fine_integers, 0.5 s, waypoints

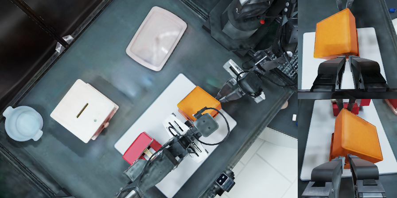R -111 -191 106, 11 81 -58, 99 -12 2, 0. L -101 -70 112, -13 -60 -79, -99 15 4, 3. Camera 11 13 848, 7 -7 -100, -76 -65 0
-11087,-19105,10615,-17574,-15780,-9311,0,-10100,-6953,11243,16854,-19329,5281,256

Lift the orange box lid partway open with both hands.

-10127,-18586,12358,-17556,-15379,-9454,0,-8525,-7484,12762,17050,-17847,3766,292
